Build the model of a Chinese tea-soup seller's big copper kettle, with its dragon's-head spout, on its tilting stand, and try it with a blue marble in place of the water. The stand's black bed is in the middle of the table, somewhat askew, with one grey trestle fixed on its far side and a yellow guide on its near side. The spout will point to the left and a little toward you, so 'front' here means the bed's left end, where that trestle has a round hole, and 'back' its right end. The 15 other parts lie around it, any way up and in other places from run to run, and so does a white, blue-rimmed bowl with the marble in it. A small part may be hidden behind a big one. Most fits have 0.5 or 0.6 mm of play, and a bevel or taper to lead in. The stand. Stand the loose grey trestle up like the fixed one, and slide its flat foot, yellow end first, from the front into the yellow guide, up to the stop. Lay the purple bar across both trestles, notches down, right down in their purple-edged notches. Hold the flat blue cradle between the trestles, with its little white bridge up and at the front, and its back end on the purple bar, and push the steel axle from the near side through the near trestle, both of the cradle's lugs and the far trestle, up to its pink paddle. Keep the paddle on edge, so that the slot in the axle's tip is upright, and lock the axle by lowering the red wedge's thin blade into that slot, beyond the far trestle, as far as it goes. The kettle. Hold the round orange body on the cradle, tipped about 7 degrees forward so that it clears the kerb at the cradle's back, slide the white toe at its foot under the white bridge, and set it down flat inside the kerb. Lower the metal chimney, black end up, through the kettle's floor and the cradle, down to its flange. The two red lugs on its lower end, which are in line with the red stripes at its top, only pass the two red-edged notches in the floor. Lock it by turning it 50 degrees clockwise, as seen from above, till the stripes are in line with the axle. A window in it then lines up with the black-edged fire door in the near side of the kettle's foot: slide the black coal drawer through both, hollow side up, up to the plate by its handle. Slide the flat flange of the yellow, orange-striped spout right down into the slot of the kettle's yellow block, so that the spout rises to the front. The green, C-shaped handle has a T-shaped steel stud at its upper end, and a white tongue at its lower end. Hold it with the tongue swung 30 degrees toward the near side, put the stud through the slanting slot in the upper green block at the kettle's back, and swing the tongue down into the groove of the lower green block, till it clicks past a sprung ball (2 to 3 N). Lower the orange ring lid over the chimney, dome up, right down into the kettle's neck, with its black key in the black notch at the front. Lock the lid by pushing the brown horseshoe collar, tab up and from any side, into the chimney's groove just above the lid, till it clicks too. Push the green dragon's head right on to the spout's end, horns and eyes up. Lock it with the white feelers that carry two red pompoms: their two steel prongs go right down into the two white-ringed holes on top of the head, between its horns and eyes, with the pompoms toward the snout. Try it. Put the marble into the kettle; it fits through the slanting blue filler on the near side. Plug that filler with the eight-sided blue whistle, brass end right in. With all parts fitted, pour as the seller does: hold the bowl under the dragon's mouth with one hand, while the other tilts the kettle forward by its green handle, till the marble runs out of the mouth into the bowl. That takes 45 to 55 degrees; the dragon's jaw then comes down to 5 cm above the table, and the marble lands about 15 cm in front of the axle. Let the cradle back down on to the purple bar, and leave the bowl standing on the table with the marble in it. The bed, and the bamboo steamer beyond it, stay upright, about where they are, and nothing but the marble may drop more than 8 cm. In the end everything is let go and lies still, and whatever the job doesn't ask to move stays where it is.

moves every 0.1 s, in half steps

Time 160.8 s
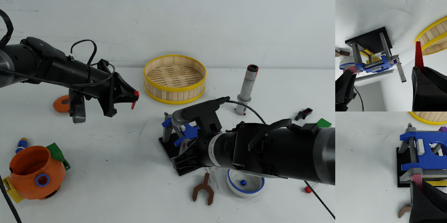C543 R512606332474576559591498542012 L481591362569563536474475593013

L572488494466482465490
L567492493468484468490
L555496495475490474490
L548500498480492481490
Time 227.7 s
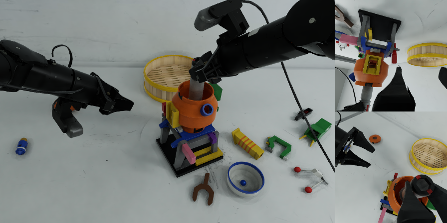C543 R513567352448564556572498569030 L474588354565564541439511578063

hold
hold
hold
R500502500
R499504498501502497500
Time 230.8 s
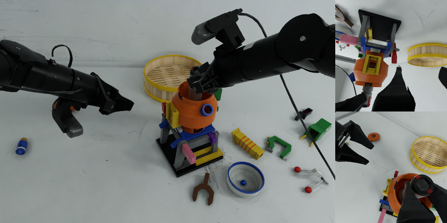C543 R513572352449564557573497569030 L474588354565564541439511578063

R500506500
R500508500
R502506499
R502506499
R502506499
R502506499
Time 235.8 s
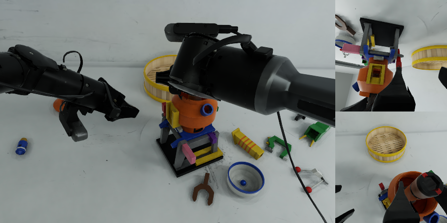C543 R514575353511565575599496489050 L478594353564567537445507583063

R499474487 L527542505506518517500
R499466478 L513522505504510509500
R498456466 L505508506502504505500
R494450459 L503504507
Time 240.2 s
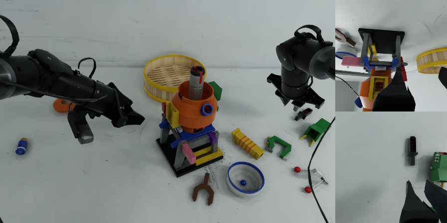C543 R588610375538588528560499420026 L480598354562570534450502587063

R529516511502504504500
R523514507502504504500
R519510509
R516506510501502502500
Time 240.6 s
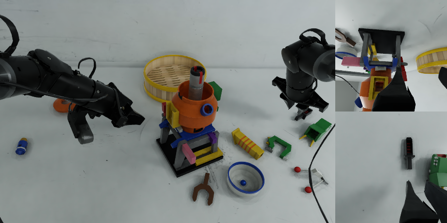C543 R592613375538589525558499418026 L480598354562570534450502587063

R514506511
R515506509501502502500
R516508506
R513504505
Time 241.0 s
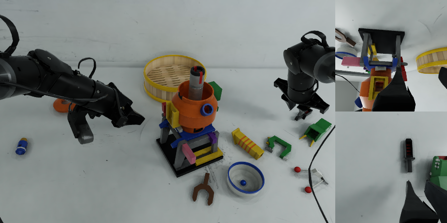C543 R594615376538589524556499417026 L480598354562570534450502587063

R509500505
R504496505
R502496505
R501496506
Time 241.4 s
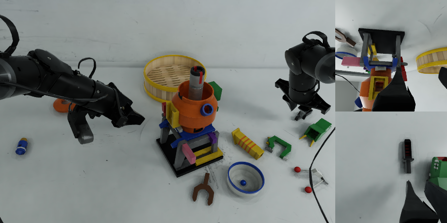C543 R595615376538590524556498417026 L480598354562570534450502587063

R501496506
R500496504
R500498504
hold
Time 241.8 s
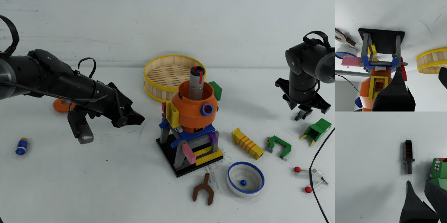C543 R595615376537589525557499418026 L480598354562570534450502587063

hold
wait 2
R507520506
R513536509
R517544512
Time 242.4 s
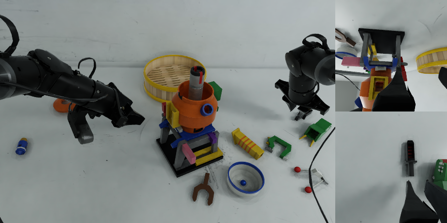C543 R595617377537589525557500418026 L480598354562570534450502587063

R512532508
R510524507
R510518507
R510518508
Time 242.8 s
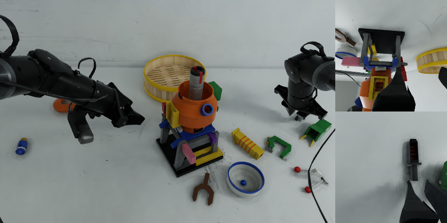C543 R597623378537590525557499418026 L480598354562570534450502587063

R510518508
R510516507
R508510503
R508510503
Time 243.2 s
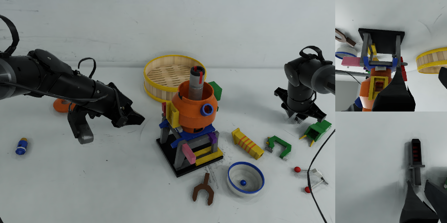C543 R598626379536590525557500418026 L480598354562570534450502587063

R509510505
R509512505
R508508503
R505502502
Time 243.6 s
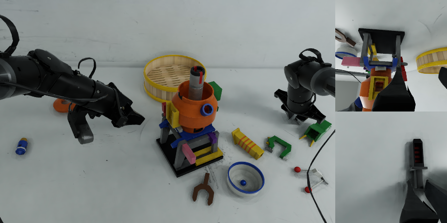C543 R599628380536590525557500418026 L480598354562570534450502587063

R504498500
R504498500
hold
hold
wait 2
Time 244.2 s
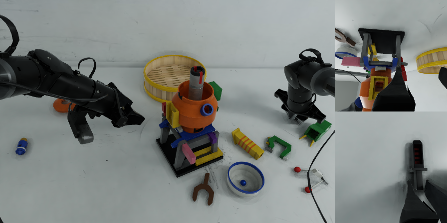C543 R599627380537590525557500418026 L480598354562570534450502587063

hold
hold
hold
R499500498500502500474
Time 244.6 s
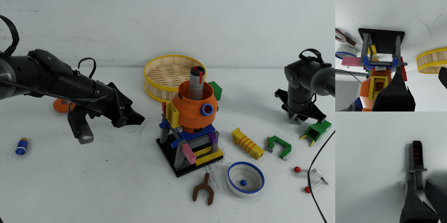C543 R599627380537589525557499418019 L480598354562570534450502587063

R499500498500502500474
R499500498500500500488
R499500498500500500491
R499500498498500501491
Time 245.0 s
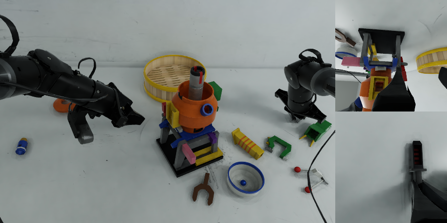C543 R600627380537589525557499418010 L480598354562570534450502587063

R497500499498500501491
R497476497
R494452496
R492432497
R490416498
R490432502
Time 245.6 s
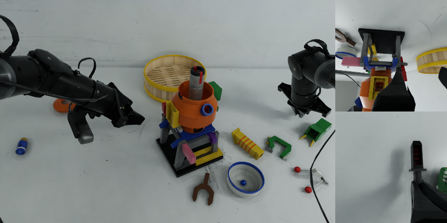C543 R600621379538590523556498417010 L480598354562570534450502587063

R490456502
R492478502
R492486502
R492486502
R492486502
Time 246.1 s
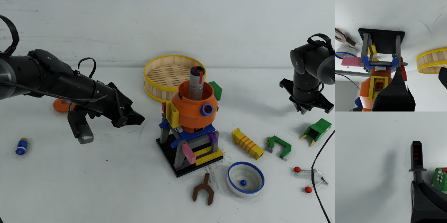C543 R600618379538590523556498417010 L480598354562570534450502587063

R495486502
R497488503
R496492502
R498496501
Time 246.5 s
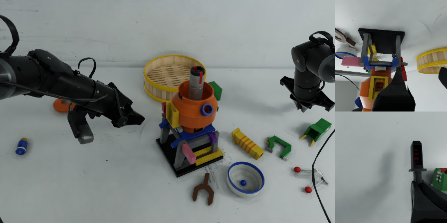C543 R599616379537590524556499417010 L480598354562570534450502587063

hold
hold
hold
R473488493500490500491
R447476485500480500491
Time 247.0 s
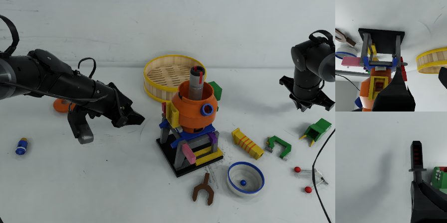C543 R598615378537590524558499418010 L480598354562570534450502587063

R426468479500472500491
R419468477503470501491
R422470474503468501491
R426474472503470501491
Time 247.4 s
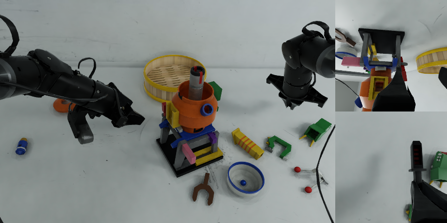C543 R586609374533590529569499427010 L480598354562570534450502587063

R428476467503468501491
R428478463503468501491
R429478460502468499491
R431480455502468499491
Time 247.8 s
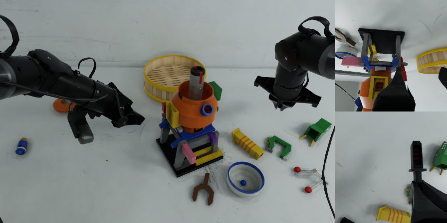C543 R573603366526590535582499442010 L480598354562570534450502587063

R434484451503468501491
R436486450503468501491
R438490447503468501491
R439492444503468501491
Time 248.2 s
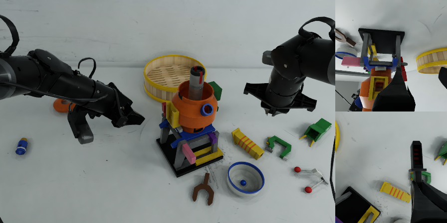C543 R562600357520590540591499458010 L480598354562570534450502587063

R443494447503468501491
R446496443503468501491
R446498439503466501491
R452500443503468501491
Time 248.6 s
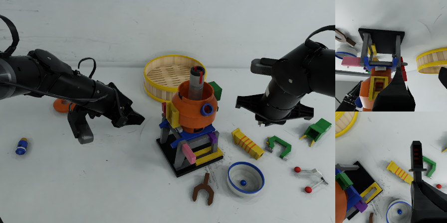C543 R554598346512589543597499475010 L480598354562570534450502587063

R453504440503468503491
R453506436503466503491
R458508442503470501491
R457510440504468500491
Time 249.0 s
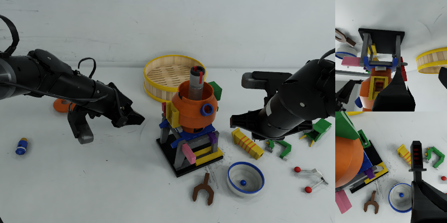C543 R547598335504589545600499493010 L480598354562570534450502587063

R458512436505464502491
R465512448503470503491
R462512447503466503491
R457516440505462502491
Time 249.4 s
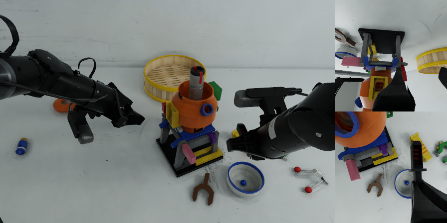C543 R541599324495588546599499512010 L480598354562570534450502587063

R467514456505470502491
R461514467505468502491
R454514472505466502491
R460512479503472503491
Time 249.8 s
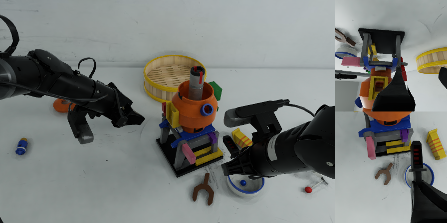C543 R535601318487588546595499530010 L480598354562570534450502587063

R465510501503480503491
R470508520503488503491
R471506529503490503491
R471508529501492502491
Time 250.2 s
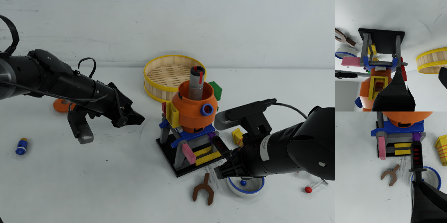C543 R531601319483587546593498537010 L480598354562570534450502587063

R475508527501494502491
R480510523
R481510522501496502491
R481508522
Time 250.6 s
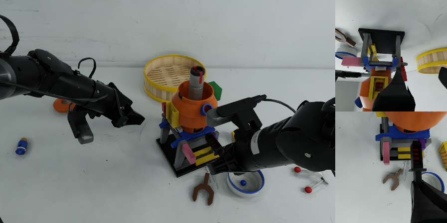C543 R528601322482587546592498540010 L480598354562570534450502587063

R481508522502496504491
R485508520
R490508516
R495508513
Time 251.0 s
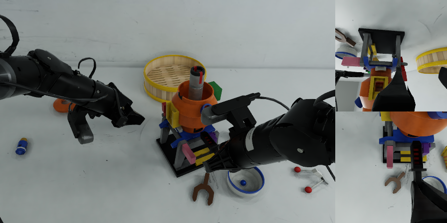C543 R526601323480587546591499542010 L480598354562570534450502587063

R497508512
R497508512
R496508511
R497506508
